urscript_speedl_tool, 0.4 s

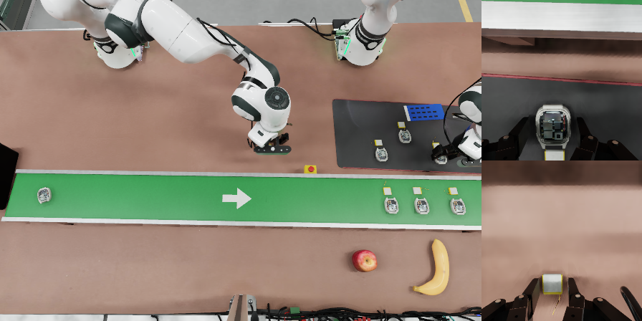R 91 1038 428, 0 100 0, -100 0 -2, 38. L 748 1037 378, 0 100 0, -100 0 -1, 59. Camera 1055, -1 94 33, 100 2 0

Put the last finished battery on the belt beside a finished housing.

speedl(in_tool([-0.001, -0.001, -0.099, 0.00, 0.00, 0.00]), a=5) # right
rq_move(146) # right
speedl(in_tool([-0.019, -0.055, -0.079, 0.00, 0.00, 0.06]), a=5) # left
rq_move(115) # left
